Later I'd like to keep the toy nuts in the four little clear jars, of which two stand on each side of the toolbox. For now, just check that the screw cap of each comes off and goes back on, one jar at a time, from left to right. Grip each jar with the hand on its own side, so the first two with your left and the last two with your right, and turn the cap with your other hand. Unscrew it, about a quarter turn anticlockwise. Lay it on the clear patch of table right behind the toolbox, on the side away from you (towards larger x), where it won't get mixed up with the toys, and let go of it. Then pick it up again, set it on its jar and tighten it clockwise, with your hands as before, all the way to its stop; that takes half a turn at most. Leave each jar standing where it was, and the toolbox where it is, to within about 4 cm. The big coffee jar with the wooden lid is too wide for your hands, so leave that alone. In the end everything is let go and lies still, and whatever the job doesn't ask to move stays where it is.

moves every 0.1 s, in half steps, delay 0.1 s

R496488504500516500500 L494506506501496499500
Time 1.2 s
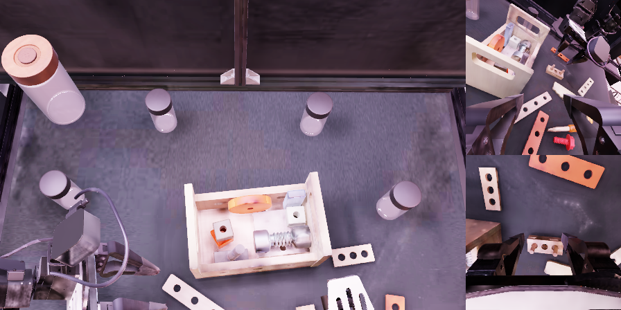C569 R538677249496599513519514403054 L475654262589545505471548583053

R493476510500532500500 L487512513503492500500
R483456517499550504500 L480516520504488499500
R474444520500560506500 L474518522506486497500
R469428525499574507500 L469522528509480497500
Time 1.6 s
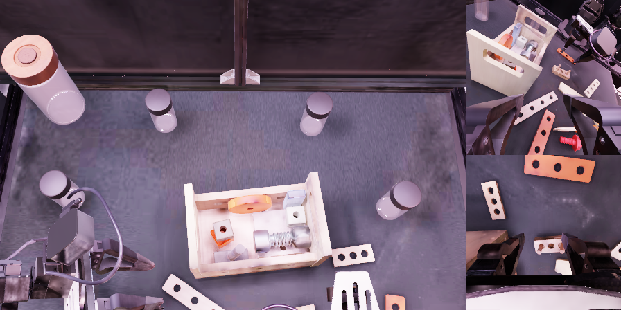C569 R538674251500599514497514401054 L473656265589545510467546583053

R464416529497584508500 L464524532509476497500
R461412538498592510500 L461526535510472499500
R459412543498596510500 L459528532510470499500
R458422552497596508500 L457526531511468500500
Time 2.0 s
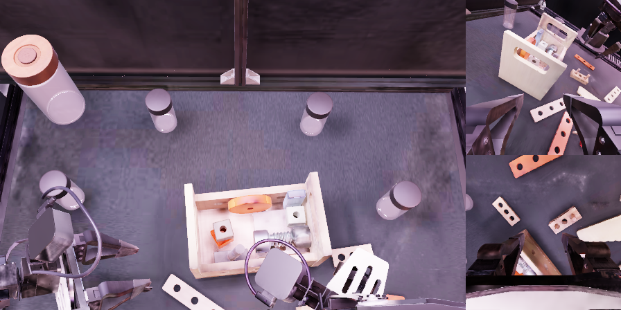C569 R532660256505599513439513422054 L465661273585543529453539579053

R461430563499596507500 L456528529514466503500
R460436576497598508500 L453526529516464504500
R457442582498598510500 L447526529515462507500
R457446590498600510500 L443526528517460509500
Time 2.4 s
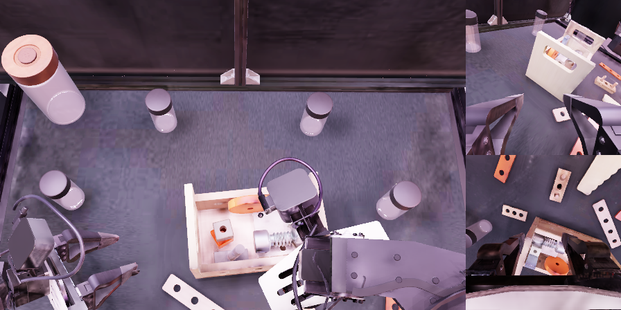C569 R526650268508599508404510473054 L456665278576541551436531570053

R458448594498600510500 L440524528518460510500
R459452599497600511500 L438520525521460510500
R458452600497600511500 L432520528523460512500
R459454601498600510500 L428518526523462512500
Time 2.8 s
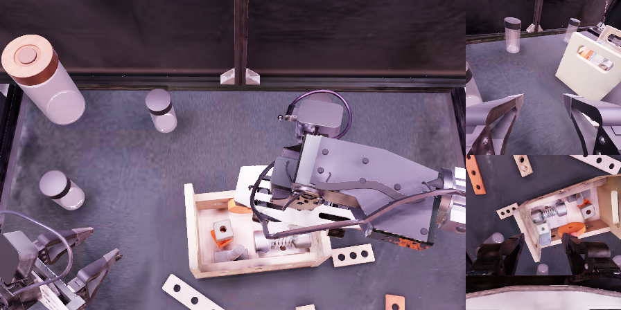C569 R518644284507600502407506537054 L445669283557538573418519555053

R461454600498598510500 L428514526523462509500
R465456590498590510500 L433510526521466507500
R468458585500584511500 L439508526520468506500
R474462573500572511500 L449506525518472504500
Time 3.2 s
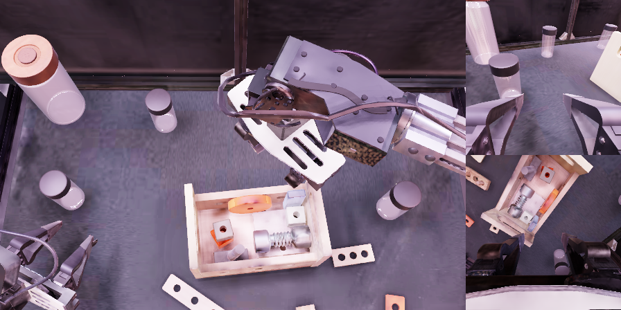C569 R511640299504600499439503579054 L433671287540532586408509539053

R477462565500564511500 L456504524517478503500
R481468552500552508500 L467502521513482502500
R485468542501542507500 L474502520510486502500
R488472531501532507500 L479500518510488502500
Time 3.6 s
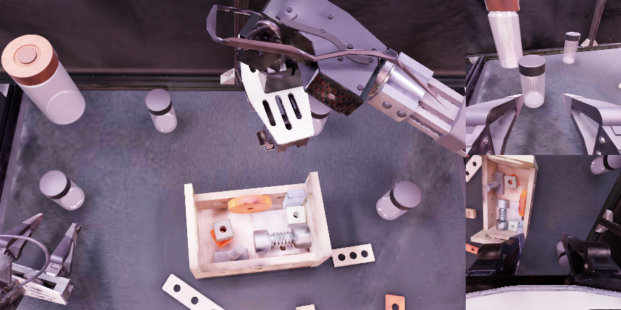C569 R507637311500600498474502596054 L426672290527524593404504527053

R490472527501528507500 L480500520507490501500
R496476516503516506500 L487498513506494500500
R499478507501506504500 L493498507
R499480501 L497498503
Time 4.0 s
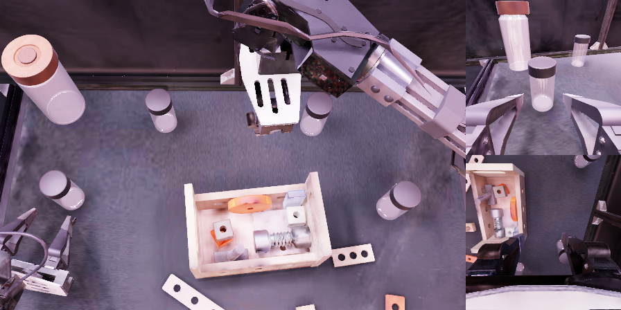C569 R505636315498600498488502599054 L423672293522521595402501522053

R500480500
R501478501
R500480500
R501482501
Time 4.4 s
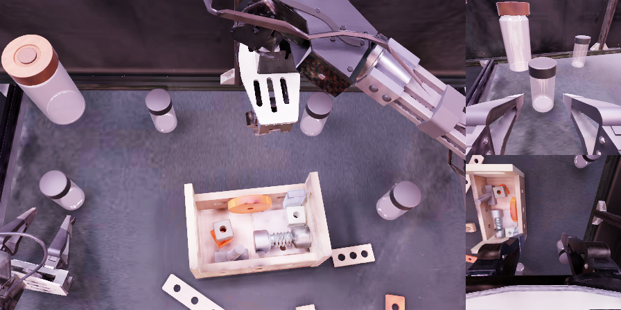C569 R505635315498600498488502599054 L423672293522520596402502522053

R503486500
R501486499
R501486499
R501488501
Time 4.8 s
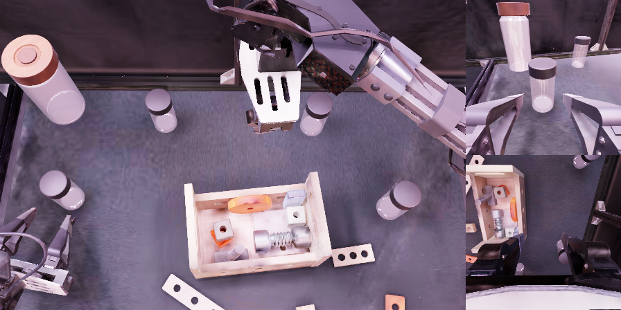C569 R505634315497600498488502599054 L423672293522520596402502522053

R501490499
R500494500
hold
hold
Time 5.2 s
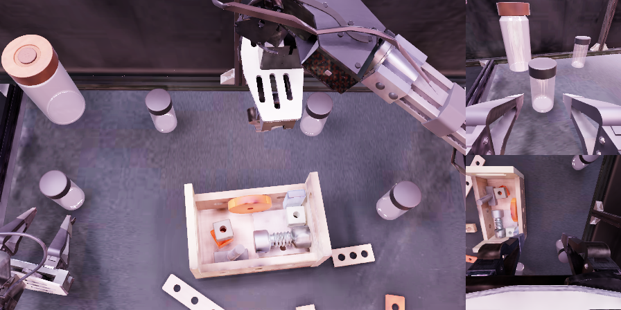C569 R505633315496600498489501599054 L423672293522520596402502522053

hold
L503508520
L507514535
L502514537
L505512531
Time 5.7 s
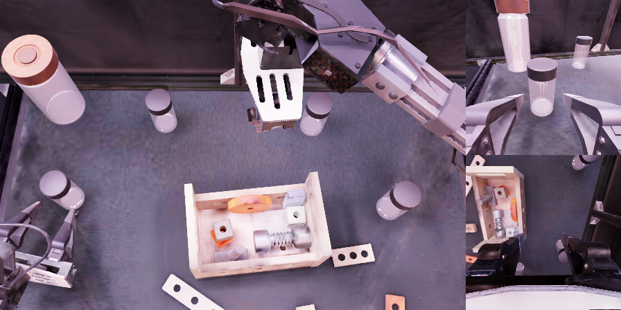C569 R505633315496600498489501599054 L424674298520520596402503520053

L507510527
L505510526
L505508520
L507506516
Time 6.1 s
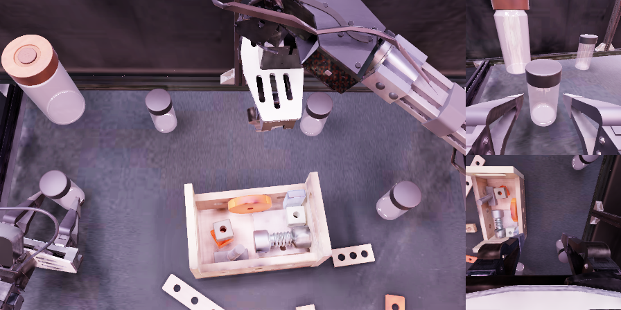C569 R505633315496600498489501599054 L424675302521520596402502521053

L506506514
L507506516
L508506514
L506504511
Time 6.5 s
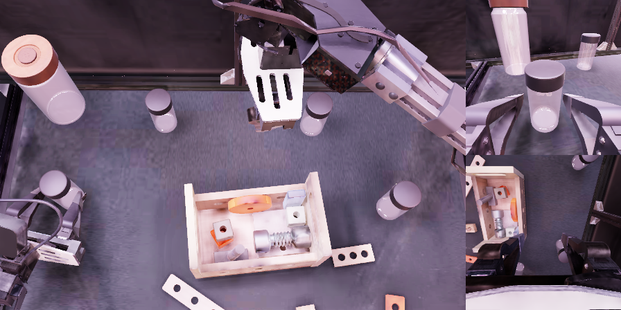C569 R505633315496600498489501599054 L425676304521520596402502522053

L507502504
L506502500
L506500500
L504502499
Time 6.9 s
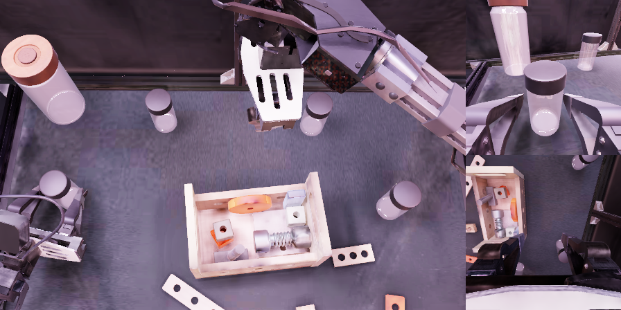C569 R505633315496600498489501599054 L425676305521520596402502522053

L504500499
hold
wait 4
L500500500500500500460
L500502500499500501460
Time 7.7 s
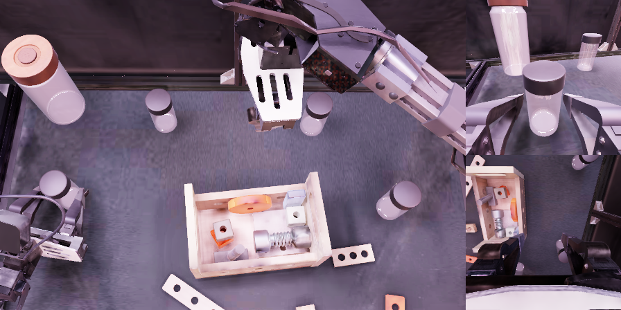C569 R505633315496600498489501599054 L425676306521520596402502521040

L500500500500500500461
L500500500500500500465
L500502500500500500465
L500500500500500500465
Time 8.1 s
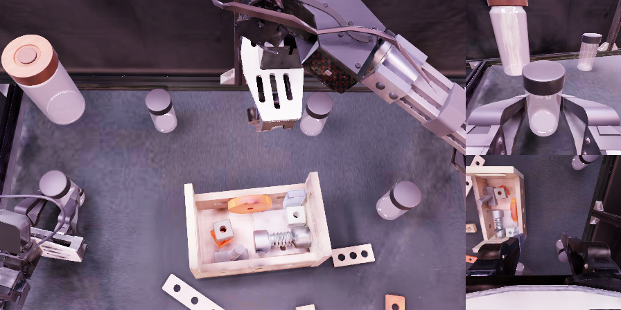C569 R505633315496600498489501599054 L425676305521520596402502521036

L500490500
L500484500
L514472503500504500490
L528466506499508499490
L548456512499512499490
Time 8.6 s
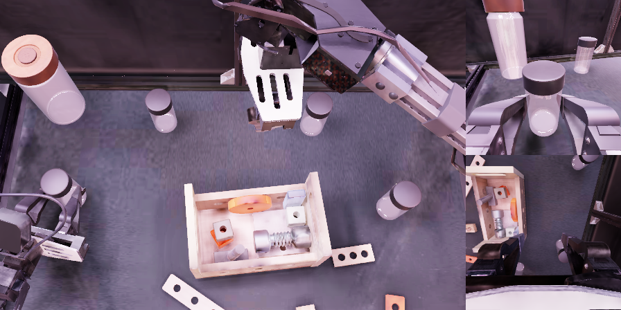C569 R505633315496600498489501599054 L428672306524520595403502524036

L563452516497514497490
L585444521496518496490
L602438524497522494490
L619432527497526494490
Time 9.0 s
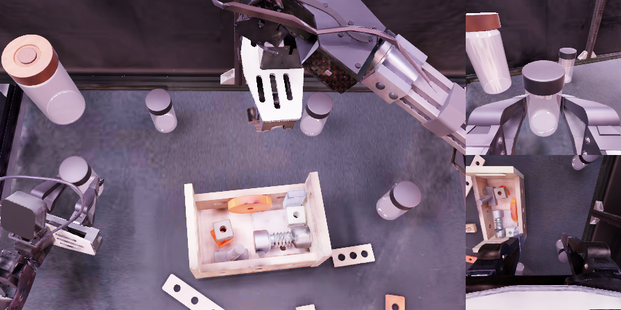C569 R505633315496600498489501599054 L441664309533523591406502534036

L630428530497528494490
L637426531496528496490
L638428533496528496490
L640440528499528496490
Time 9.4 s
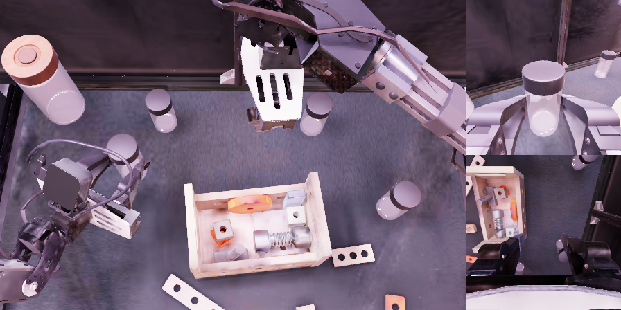C569 R505633315496600498489501599054 L464654314548526584413504549036

L640450525503528497490
L634470523506526500490
L627482524506524500490
L613490521506520500490
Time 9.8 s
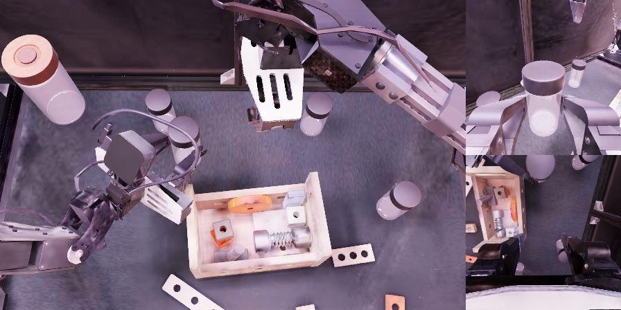C569 R505633315496600498489501599054 L486651317560527575421503562036

L602492521507518499490
L586488519509514497490
L573486518509512497490
L558480516506508497490
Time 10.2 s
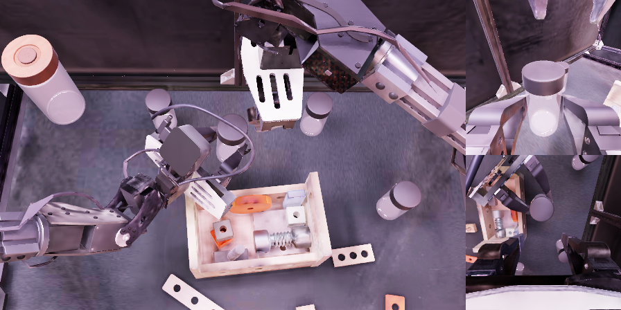C569 R505633315496600498489501599054 L501654319566527570427500569036

L548476515504508496490
L532474513506504494490
L518474510504502493490
L513472510503500494490
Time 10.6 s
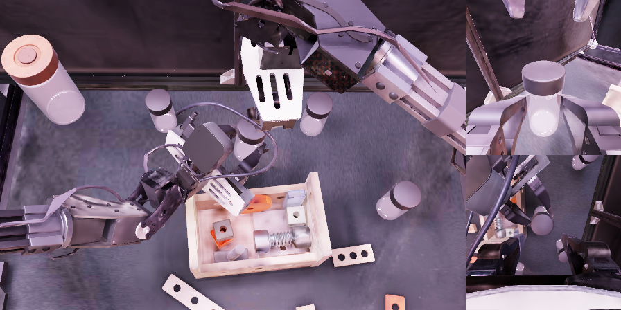C569 R505633315496600498489501599054 L506654320568527568430499571036

L510472510503500494490
L508472509503500494490
L508472509503500494490
L507478507
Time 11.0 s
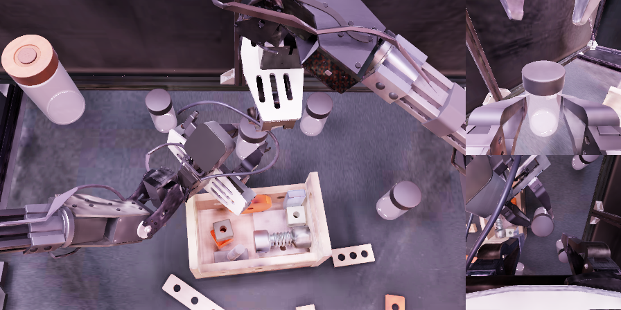C569 R505633315496600498489501599054 L507653321568526568430499571036

L504480504
L503486503
L501488501
L501492499
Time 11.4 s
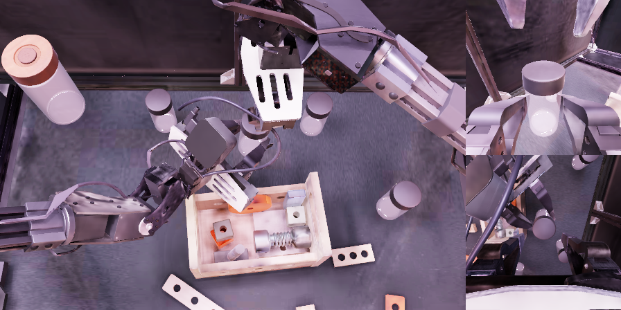C569 R505633315496600498489501599054 L507652321569525568430500571036

L499494501
L499496501
hold
hold
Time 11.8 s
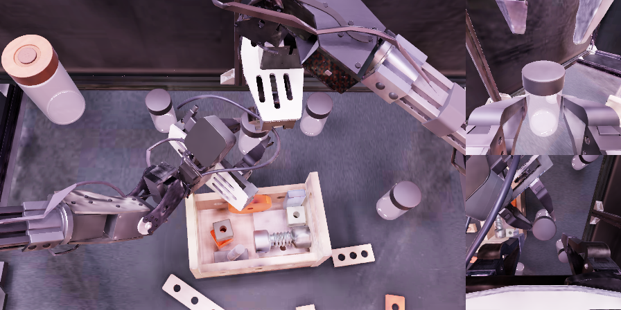C569 R505633315496600498489501599054 L507651321569524568430500571036

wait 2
R500516500
R501528499
R506532497
R507516496
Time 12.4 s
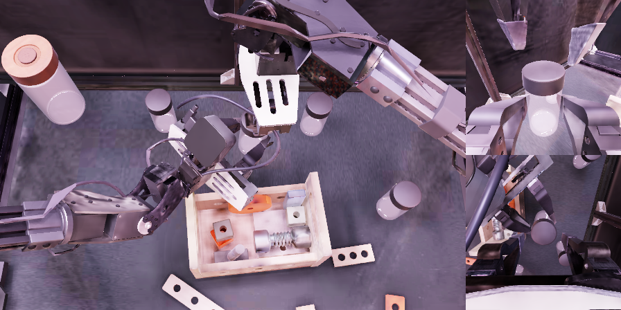C569 R505638315497600498489502599054 L507651321569524568430500571036

R509504497
R504500496
R503498497
R503498497
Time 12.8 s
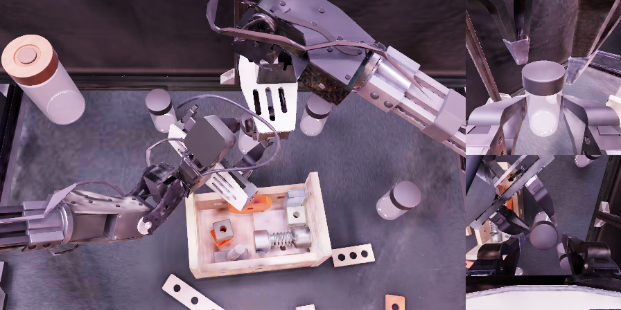C569 R505642315497600498489502599054 L507651321569524568430500571036

R503498500
R501498499
R503500497
R503500497
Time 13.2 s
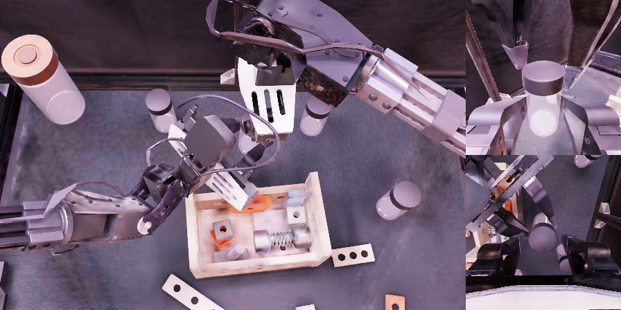C569 R505643316497600498489501599054 L507651321569524568430500571036

R506498497
R506494497
R506490497
R506488497
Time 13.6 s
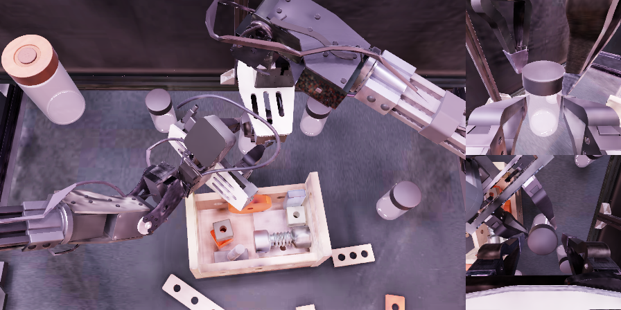C569 R505644316497600498489501599054 L507651321569524568430500571036

R506488497
R504490499
R503494497
R501496499
hold
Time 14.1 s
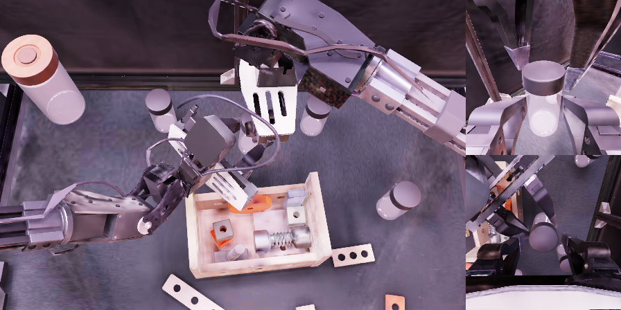C569 R505643315497600498489501599054 L507651321569524568430500571036

hold
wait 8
R499498499500500503460
R499500501500500503460
R500502500499500501460
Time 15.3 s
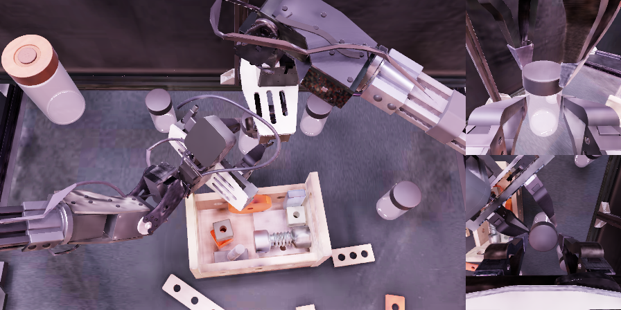C569 R505643315496600498489501599043 L507651321569524568430500571036

R499502499500500500460
R500500500500500500460
R500502500501464501490
R500502500503430500490
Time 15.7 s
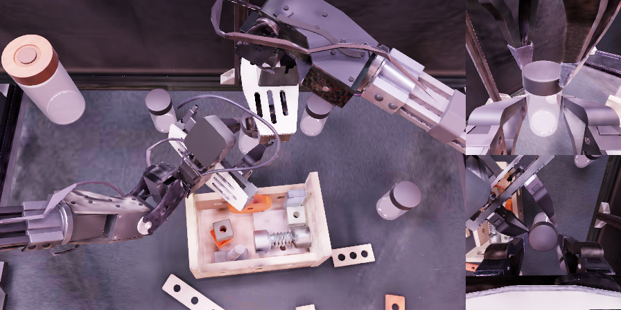C569 R505643315496600498482501598043 L507651321569524568430500571036

R500502500503414500490
R499500499503412500490
R499502499503410500490
R499502501506410500490 L497502503
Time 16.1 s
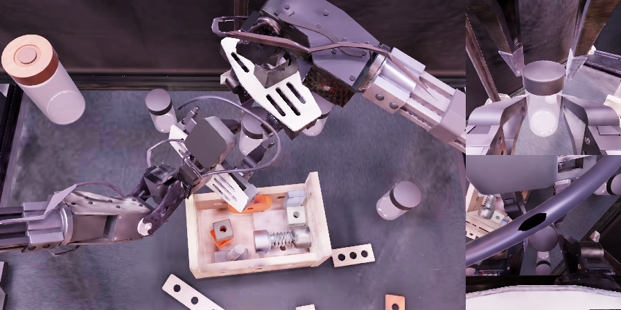C569 R506642314496600498430499572043 L508651321569524568430500572036

R497502503506410500490
R497502503506410500490 L497500506
R497500503506410500490 L496502504
R499502501504410499490 L499502504
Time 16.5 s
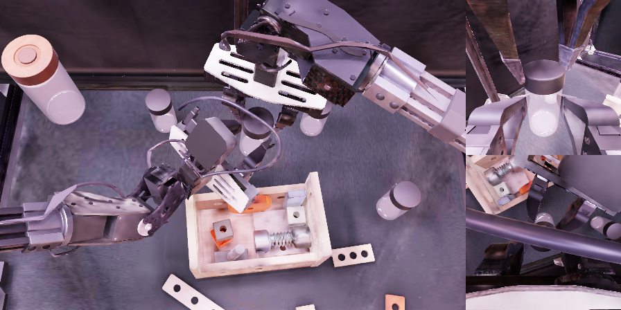C569 R507642314496600498402496520043 L508651321569524568430500572036

R499498504501446499490 L499502504
R496494504501480499490 L496502504
R497492506 L496502504
R497490503 L499502504
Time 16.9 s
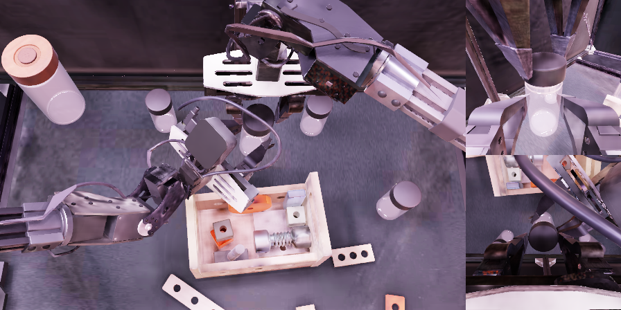C569 R508639315495600499400495496043 L508651321569524568430500571036

R497486503 L499500504
R497482506 L503502494
R507478507503500500490 L499502476
R521476510506500503490 L488500467503502500490
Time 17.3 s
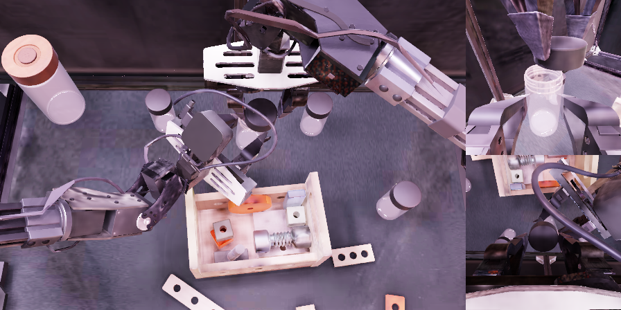C569 R508635314496600498400496496043 L506651323568524570428500570036

R531482512507500504490 L481494457
R538486519507500504490 L479484453503502500490
R534508523507500501490 L481476449
R527530521507500501490 L481474449504504501490
